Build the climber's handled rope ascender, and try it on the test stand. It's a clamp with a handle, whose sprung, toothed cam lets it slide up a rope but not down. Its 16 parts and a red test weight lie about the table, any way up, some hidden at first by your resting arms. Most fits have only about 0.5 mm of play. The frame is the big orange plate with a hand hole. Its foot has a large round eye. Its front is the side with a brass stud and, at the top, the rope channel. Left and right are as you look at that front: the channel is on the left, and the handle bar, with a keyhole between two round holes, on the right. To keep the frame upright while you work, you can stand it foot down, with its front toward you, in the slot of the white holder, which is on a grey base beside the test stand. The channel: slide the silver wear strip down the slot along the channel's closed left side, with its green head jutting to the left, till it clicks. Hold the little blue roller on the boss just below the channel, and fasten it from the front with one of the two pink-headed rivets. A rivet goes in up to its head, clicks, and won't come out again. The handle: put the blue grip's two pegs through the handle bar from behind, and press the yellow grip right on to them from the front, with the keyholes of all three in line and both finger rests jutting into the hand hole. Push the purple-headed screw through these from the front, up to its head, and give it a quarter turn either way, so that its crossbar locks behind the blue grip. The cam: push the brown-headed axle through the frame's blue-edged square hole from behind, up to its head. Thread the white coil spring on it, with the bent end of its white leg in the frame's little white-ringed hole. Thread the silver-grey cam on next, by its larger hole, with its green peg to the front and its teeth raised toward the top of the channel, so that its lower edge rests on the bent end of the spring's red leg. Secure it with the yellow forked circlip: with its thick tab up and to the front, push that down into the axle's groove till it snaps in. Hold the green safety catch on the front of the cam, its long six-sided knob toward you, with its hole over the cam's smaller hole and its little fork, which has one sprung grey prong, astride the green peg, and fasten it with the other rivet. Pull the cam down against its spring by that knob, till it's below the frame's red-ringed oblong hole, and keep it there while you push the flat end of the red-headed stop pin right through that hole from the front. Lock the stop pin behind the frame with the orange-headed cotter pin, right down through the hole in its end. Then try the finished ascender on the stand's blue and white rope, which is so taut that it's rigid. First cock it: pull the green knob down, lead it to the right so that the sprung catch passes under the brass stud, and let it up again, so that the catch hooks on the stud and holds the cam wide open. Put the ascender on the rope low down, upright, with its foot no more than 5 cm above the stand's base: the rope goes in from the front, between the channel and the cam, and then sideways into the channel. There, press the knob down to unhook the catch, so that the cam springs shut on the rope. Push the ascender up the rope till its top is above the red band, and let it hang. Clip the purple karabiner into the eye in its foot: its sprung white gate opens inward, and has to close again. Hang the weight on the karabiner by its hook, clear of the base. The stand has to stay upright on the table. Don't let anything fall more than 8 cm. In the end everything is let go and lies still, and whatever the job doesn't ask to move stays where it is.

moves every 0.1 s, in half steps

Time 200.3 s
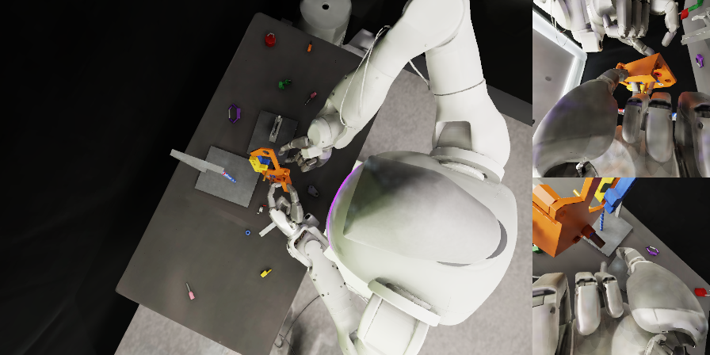C584 R518735293414545475449428546029e585634348 L516723270512488599406532515013e572718152

hold
hold
hold
hold
R505496509505486507531
R508494515510472513531
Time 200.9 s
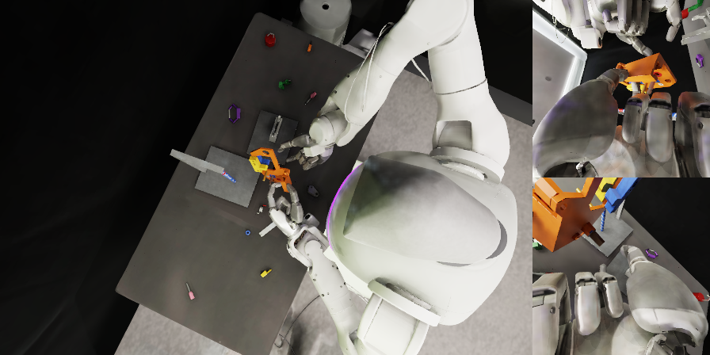C584 R519734295415542469448424540051e587634348 L516723270512488599406532515013e572718152

R508494519510470515514
R508494519510470515500
R510494519510470515500
R510492519510470515500
R508492519512470516500
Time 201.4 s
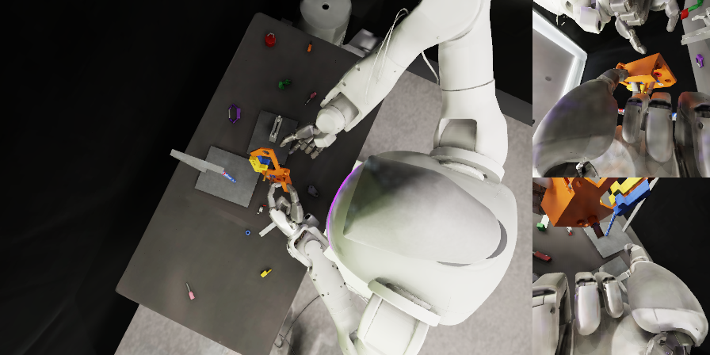C584 R522733300421535449452414516059e593631349 L516723270512488599406532515013e572718152

R508494517512470516500
R508494517510470515500
R508492519510470515500
R508492519512470514500
R508494519512470514500
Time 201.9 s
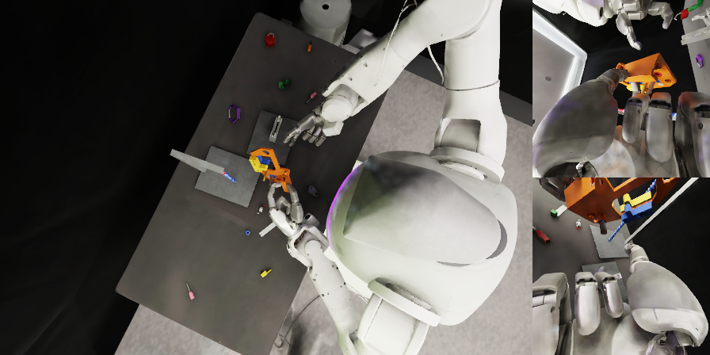C584 R525731305433531433462408495059e595628349 L516723270512488599406532515013e572718152

R508494517510470515500
R510494517510470515500
R510494519510468515500
R508494517510468515500
R508494517512470516500
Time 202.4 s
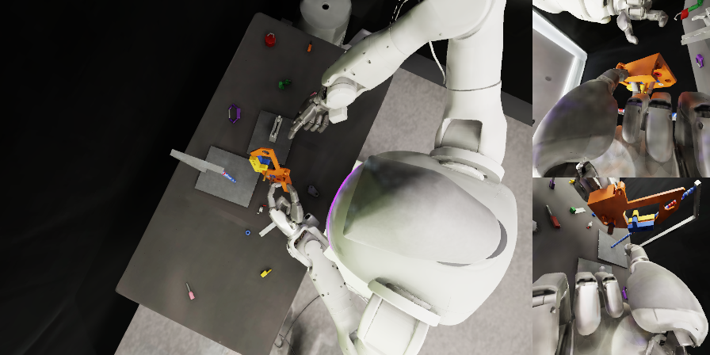C584 R527730310451530418480405477059e596626348 L516723270512488599406532515013e572718152

R508492519512470516500
R508492517510470513500
R508494517510470515500
R510494519512468516500
R510494517512470516500
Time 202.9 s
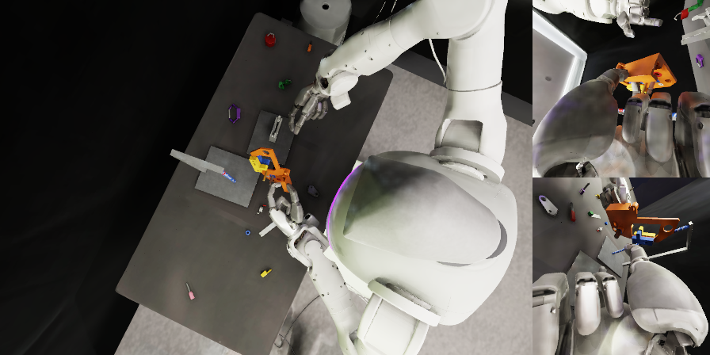C584 R530729316474535410506407462059e596626348 L516723270512488599406532515013e572718152

R508492517510470515500
R508492517510468513500
R508494517510470515500
R510494517510470515500
R510494519510470513500
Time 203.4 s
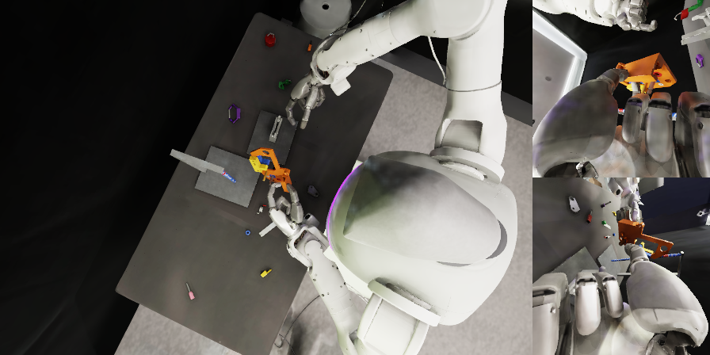C584 R532727322496542409531414459059e596626348 L516723270512488599406532515013e572718152

R508494517510470513500
R505496509507482509500
R503496508505486509500
R504494513507480511500
R507496511507480509500
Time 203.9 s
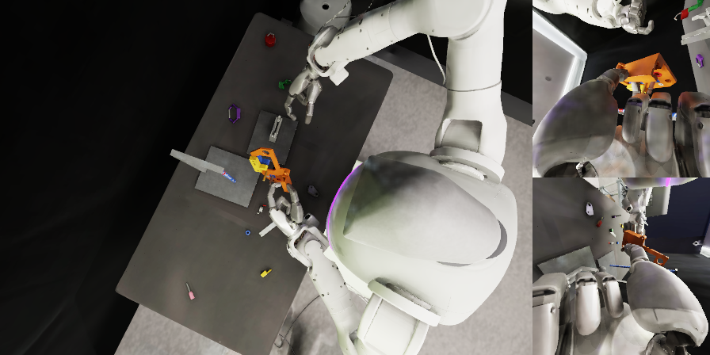C584 R534726325509549413547421460059e596626348 L516723270512488599406532515013e572718152

R505496509507482509500
R505496509505482509500
R503496508505484507500
R503498506505488507500e519512513
R503496506503488506500e524516517
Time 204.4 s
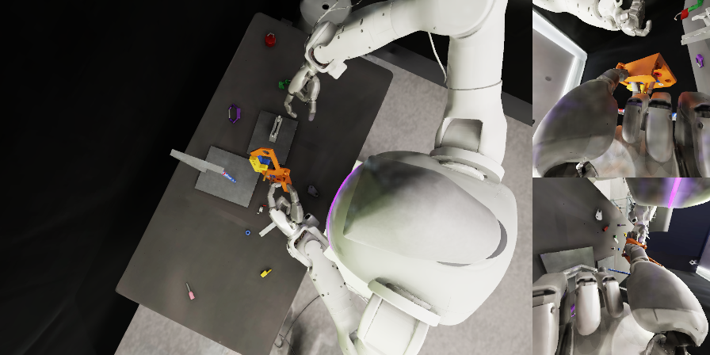C584 R535725328518555418559428464059e597627349 L516723270512488599406532515013e572718152

R505496507503488506500
R503498504503488504500
R501498506503490504500
R503498504503490504500e521516513
R501498504503490504500e526520518
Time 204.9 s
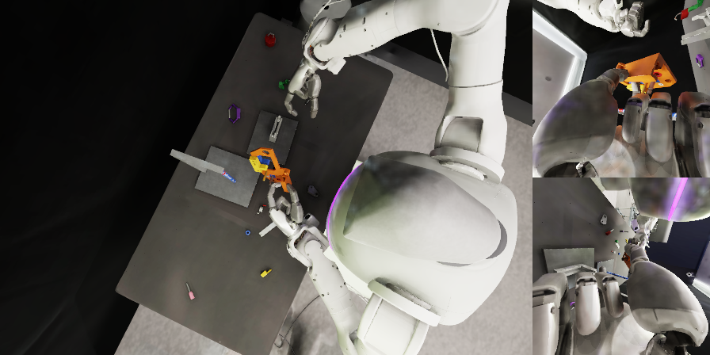C584 R535724330524559423566432468059e600630351 L516723270512488599406532515013e572718152

R503498506501492504500
R503498506503492504500
R503498504503490504500
R501496504503490506500e515516510
R501498504503490506500e521520513
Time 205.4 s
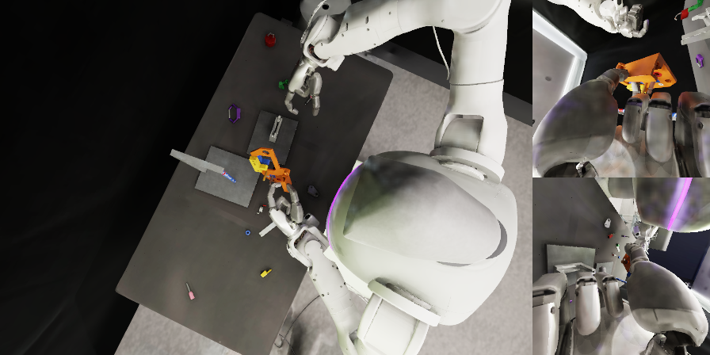C584 R536724331527562427571436471059e603632353 L516723270512488599406532515013e572718152

R503498506503490504500
R501498504502494502500
hold
Re509510505
Re509510505
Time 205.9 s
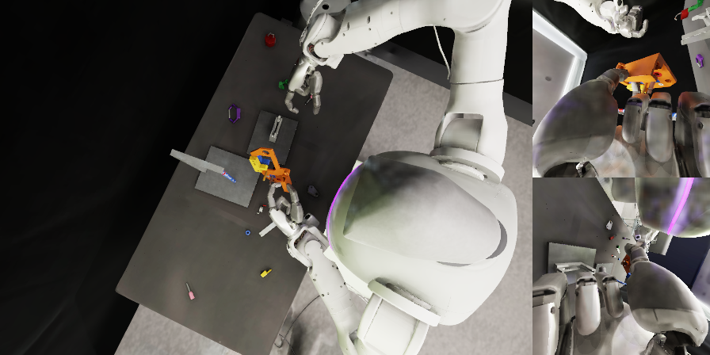C584 R536724332529564429574438474059e605634354 L516723270512488599406532515013e572718152

hold
hold
hold
L502500502494508511490
L502500502489516525490
L498500502488518529490
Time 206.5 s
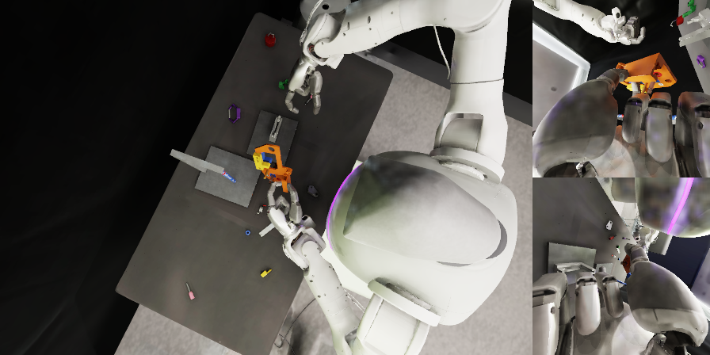C584 R536724332529564429574438474059e605634354 L517723270521495598405522521013e567717151

L498500502488518529490
L498500502488518529490
L498500502488518529490
L497500504488518529490
L497500504488518529490
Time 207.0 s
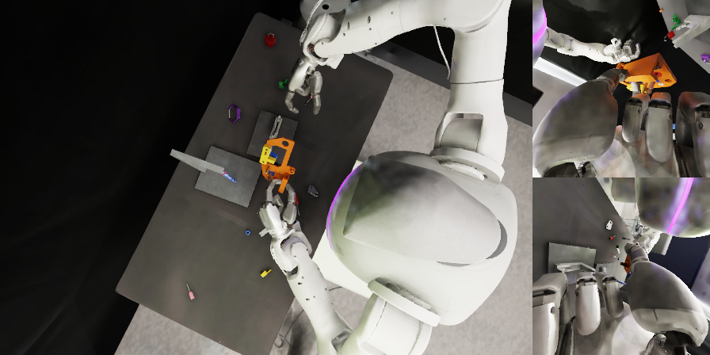C584 R536724332529564429574438474059e605634354 L516723271536514592407499536013e556714149

L498498502488518531490
L498498502488518531490
L498500502486518528490
L498500502486518528490
L498500502488518529490
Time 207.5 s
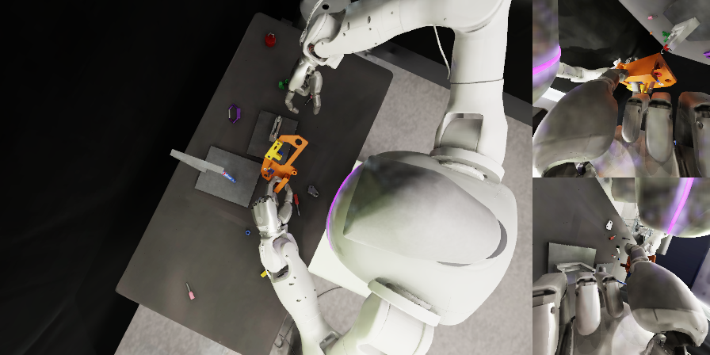C584 R536724332529564429574438474059e605634354 L516722272544534583416481552013e547711149

L498500502488518529490
L497500504488518529490
L496500503488518529490
L496500501488518529490
L498498502488518529490
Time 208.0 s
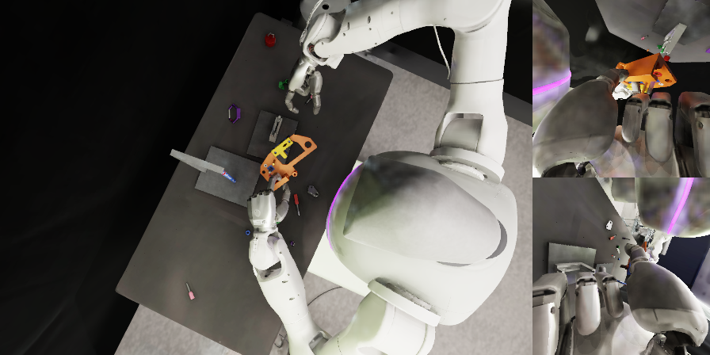C584 R536724332529564429574438474059e605634354 L515722273545555570434468568013e537708151

L498498502488516529490
L497498504488516529490
L497500504488518529490
L498500502488518529490
L498498502488518529490
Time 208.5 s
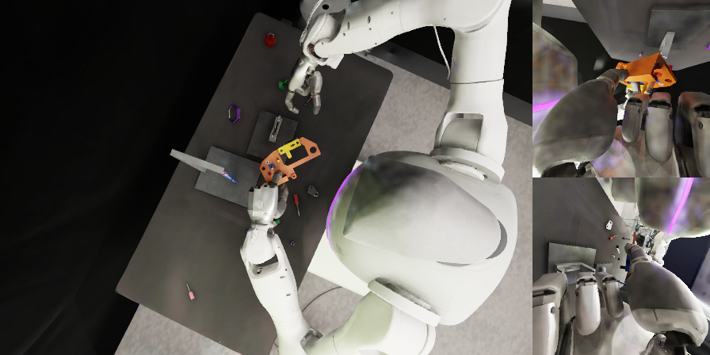C584 R536724332529564429574438474059e605634354 L515722274536576554459461583013e529704154

L497498504488518529490
L497498504488518529490e462474513
L498498502488518529490e460470511
L496498501488518529490
L497500504488518529490
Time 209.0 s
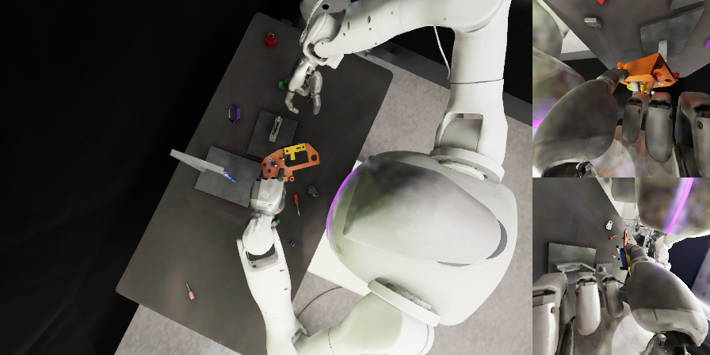C584 R536724332529564429574438474059e605634354 L515722274524588540482463591013e521700158

L497498504488518529490
L497498504488518529490e462458515
L497498504488518529490e460452513
L494496501490516531490
L497498504490518529490
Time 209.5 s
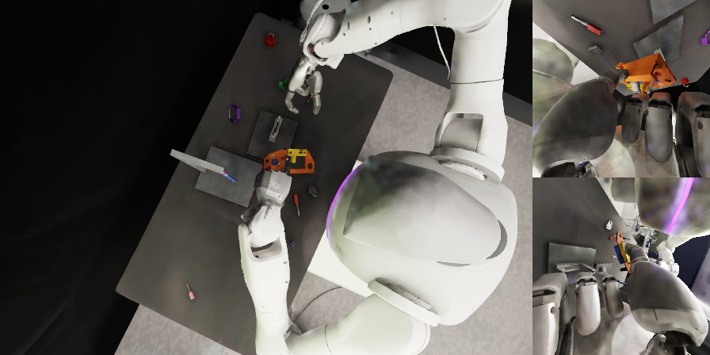C584 R536724332529564429574438474059e605634354 L514722275501596526510474596013e511691163

L499500504488518529490
L499498504488518529490e467456522
L497498504488518529490e467448522
L494496503488516531490
L497498504488518529490
